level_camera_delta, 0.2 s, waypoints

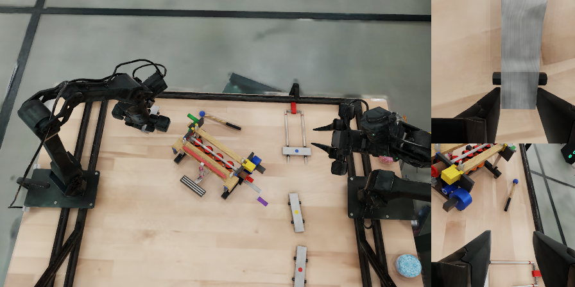R 293 823 401, -72 57 39, 10 -46 88, 33. L -221 1023 524, 1 100 1, 96 -1 -29, 28. Camera 1070, 2 91 42, 100 -2 0

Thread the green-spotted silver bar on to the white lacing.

R499504500499499499499 L500481501500500500472
